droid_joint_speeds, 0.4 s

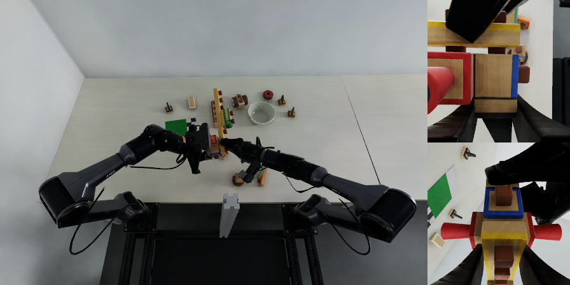R joints 42 66 -21 -47 -35 -71, 198 -17 252, 44 87 -23, -16 33 93, 31. L joints -45 68 -51 -22 46 52, 177 48 226, 18 -55 -82, -98 -11 -14, 31. Camera -170 16 934, 48 1 -88, 2 -100 0

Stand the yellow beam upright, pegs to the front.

[0.03, 0.03, 0.02, -0.03, -0.05, -0.01, 1.00, 0.02, -0.03, 0.01, -0.19, -0.16, 0.18, 1.00]
